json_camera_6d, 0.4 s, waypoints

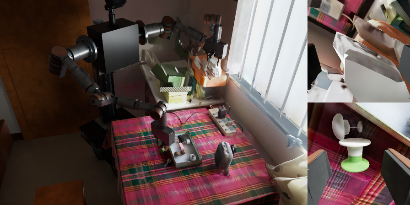R 54 250 1523, 4 82 57, 67 40 -62, 49. L 400 -270 1763, 2 82 58, -69 -41 60, 72. Camera 1117, 0 -83 -56
{"right": {"position": [0.054, 0.250, 1.523], "rotation": [0.741, -0.407, 0.534, 0.670, 0.402, -0.624], "gripper": 0.049}, "left": {"position": [0.400, -0.270, 1.763], "rotation": [-0.722, 0.409, -0.559, -0.692, -0.407, 0.596], "gripper": 0.072}}

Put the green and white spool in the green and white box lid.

{"right": {"position": [0.053, 0.273, 1.538], "rotation": [0.742, -0.407, 0.532, 0.669, 0.405, -0.623], "gripper": 0.049}, "left": {"position": [0.400, -0.270, 1.763], "rotation": [-0.722, 0.409, -0.559, -0.692, -0.407, 0.596], "gripper": 0.072}}
